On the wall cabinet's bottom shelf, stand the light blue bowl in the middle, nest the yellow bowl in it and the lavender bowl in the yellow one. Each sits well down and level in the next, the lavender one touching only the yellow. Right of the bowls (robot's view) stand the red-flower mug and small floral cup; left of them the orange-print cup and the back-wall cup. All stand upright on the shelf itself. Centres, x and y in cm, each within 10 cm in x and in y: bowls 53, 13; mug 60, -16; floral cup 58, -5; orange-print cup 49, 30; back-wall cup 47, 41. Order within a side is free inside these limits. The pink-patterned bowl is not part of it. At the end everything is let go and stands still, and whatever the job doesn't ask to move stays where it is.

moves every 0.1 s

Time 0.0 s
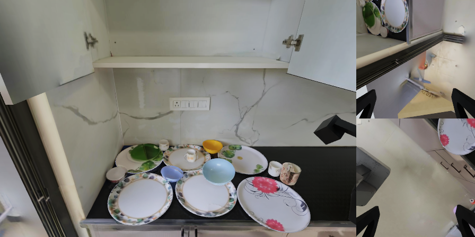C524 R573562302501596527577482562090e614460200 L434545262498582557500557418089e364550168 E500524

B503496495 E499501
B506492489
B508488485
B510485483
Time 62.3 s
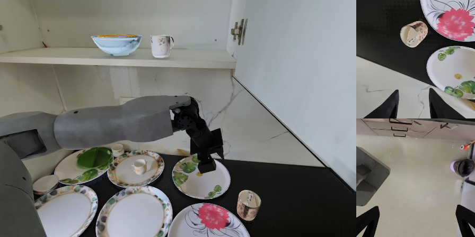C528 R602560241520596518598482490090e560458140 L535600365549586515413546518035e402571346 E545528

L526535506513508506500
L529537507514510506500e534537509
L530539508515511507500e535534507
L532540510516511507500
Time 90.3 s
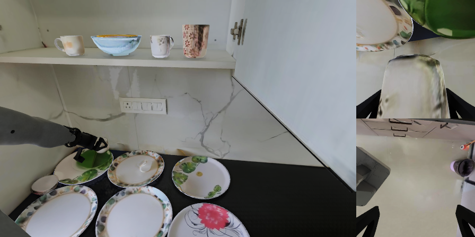C528 R602560241520596518598482490090e560458140 L399638440534568564411500546071e373536317 E545528

L477466456
L478466455
L478464455500498501490
L478463456
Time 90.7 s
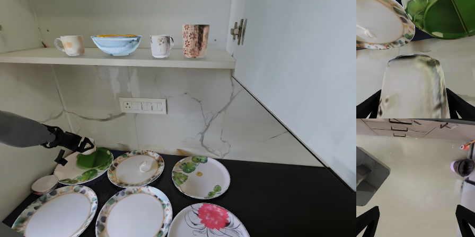C528 R602560241520596518598482490090e560458140 L392626422532569564411500545071e369520302 E545528

L479462456501498500490
L478462455501497500490
L478462455
L479461456
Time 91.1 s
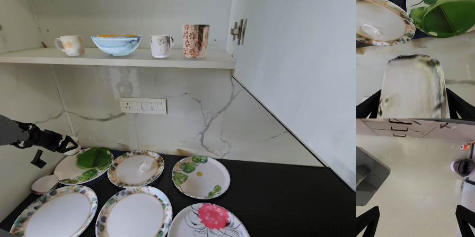C528 R602560241520596518598482490090e560458140 L385612405531569565410500543071e369505285 E545528

L480459458501498500490
L480458459501497501490e513462455
L480457459500497501490e517463455
L480457459500497501490
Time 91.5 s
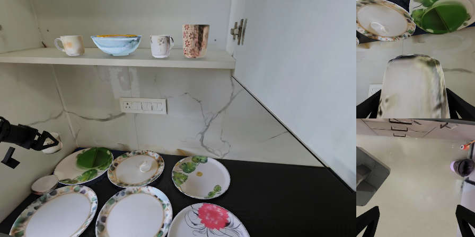C528 R602560241520596518598482490090e560458140 L380599391530569566409500541071e372493270 E545528

L479456460500497501490
L480454461500497501490
L480451463500496501490
L481448464501496501490
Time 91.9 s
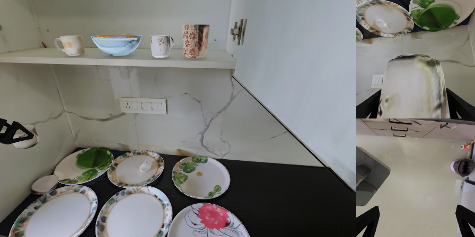C528 R602560241520596518598482490090e560458140 L372579374527569567407500538071e381482250 E545528

L482442467501496501490
L483437470500495501490
L485430479501495501490
L488428485501495501490e529484469
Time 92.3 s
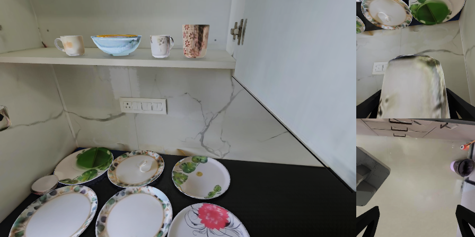C528 R602560241520596518598482490090e560458140 L368555364524569568406501533071e393473236 E545528

L490427500501494501490e524486481
L495428509501494501490
L501433523500495501490
L506438532499496501490
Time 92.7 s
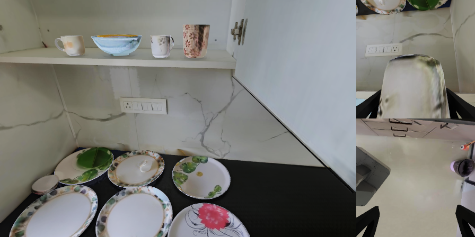C528 R602560241520596518598482490090e560458140 L367526369519569570403500526071e401467234 E545528

L510445542500496501490e504491526
L512452547500496501490e498495530
L515459552500497500490
L514464554499496500490
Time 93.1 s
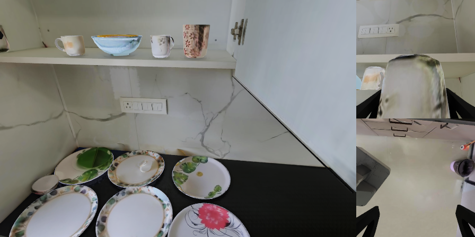C528 R602560241520596518598482490090e560458140 L373505388515568572402500521071e403464247 E545528

L516470556499496501490
L521472557499497501490e507495551
L515488551499495501490e507497546
L511502547499493500490
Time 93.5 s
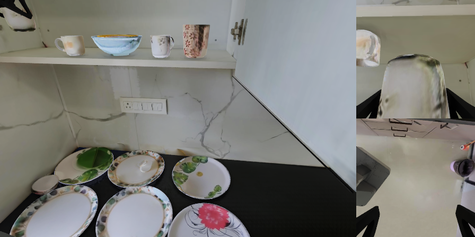C528 R602560241520596518598482490090e560458140 L380495409511568573401500515071e405462265 E545528

L504523540498495500490
L501535537
L503537530
L501533525
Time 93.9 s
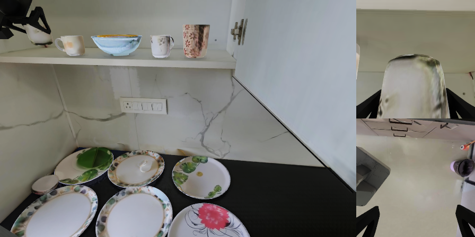C528 R602560241520596518598482490090e560458140 L381505421509569572401500512071e405463277 E545528

L501523515e501503516
L501513507e503500508
L499506502501500501520
L499504500501500500520
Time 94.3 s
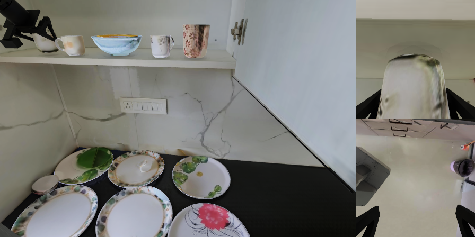C528 R602560241520596518598482490090e560458140 L382512426509569572401500513071e405465282 E545528

L499502500500499500518
L499502499
L499503499
L499502499
L500502499
L499502499
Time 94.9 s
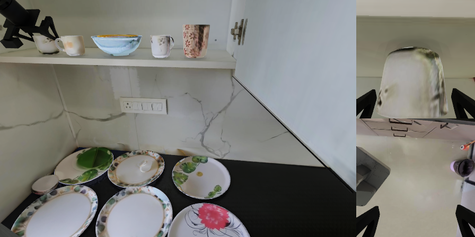C528 R602560241520596518598482490090e560458140 L382512426509568573401500512089e405465282 E545528

L499502499
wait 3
L500498498
L500495497
L499483490
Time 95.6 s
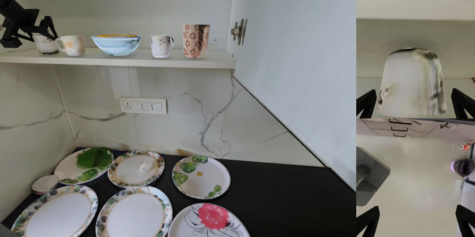C528 R602560241520596518598482490090e560458140 L382511425509569572401500512089e405464280 E545528

L497473484
L495468468
L493468455
L491476446
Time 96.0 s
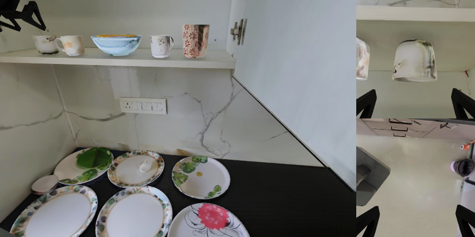C528 R602560241520596518598482490090e560458140 L380501412508569572401500512089e408461269 E545528

L492484445
L494492453
L496495462e508496466
L498496478e508497480
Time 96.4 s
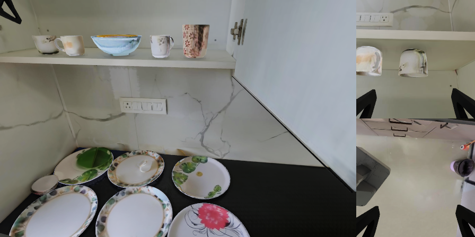C528 R602560241520596518598482490090e560458140 L377498394508569572401500511089e410459253 E545528

L500498488
L501500497
hold
hold
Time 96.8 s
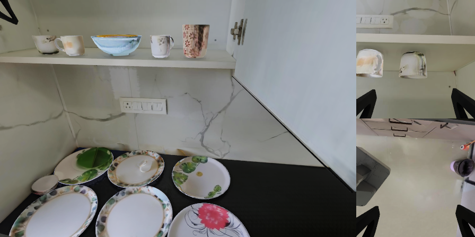C528 R602560241520596518598482490090e560458140 L377498392508569572401500511089e411458251 E545528

hold
hold
hold
hold
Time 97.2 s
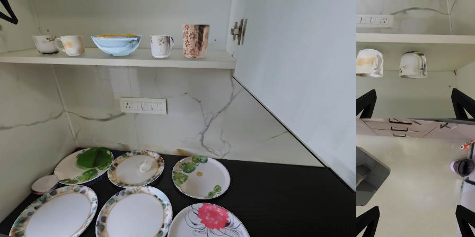C528 R602560241520596518598482490090e560458140 L377498392508569572401500511089e411458251 E545528

hold
hold
hold
hold
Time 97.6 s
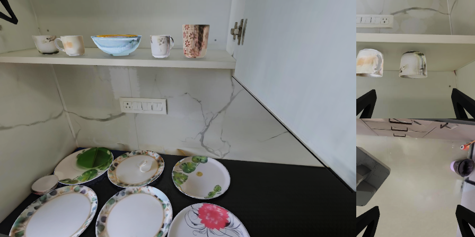C528 R602560241520596518598482490090e560458140 L377498392508569572401500511089e411458251 E545528

hold
hold
hold
hold
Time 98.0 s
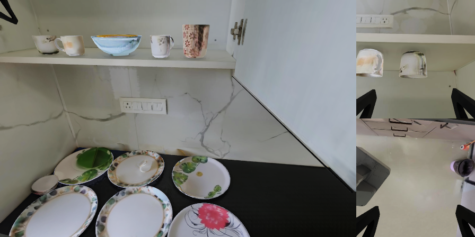C528 R602560241520596518598482490090e560458140 L377498392508569572401500511089e411458251 E545528

done
